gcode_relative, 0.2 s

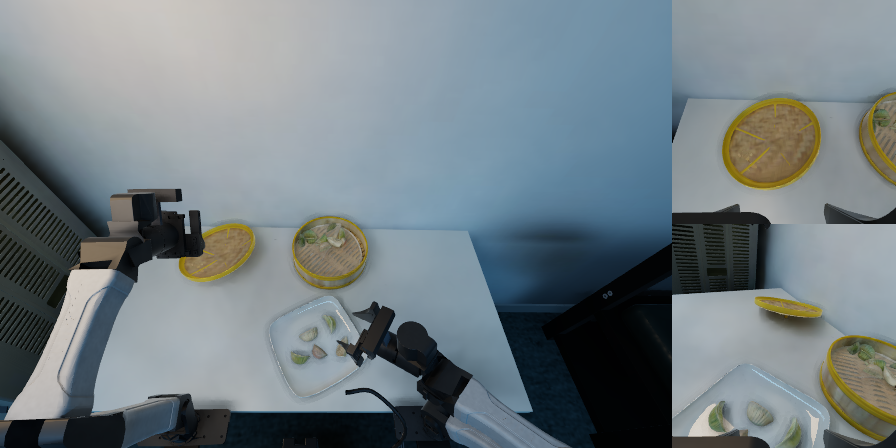R 183 -89 163, 55 79 -27, 84 -53 15, 74. L 337 303 299, 75 1 -67, 2 -100 1, 74. Camera -78 -30 893, 63 -4 -77, -2 -100 3

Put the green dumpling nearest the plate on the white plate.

T1 G91 G1 X2.0 Y-6.6 Z1.6 A1.0 B-1.0 C-1.3 S74.0
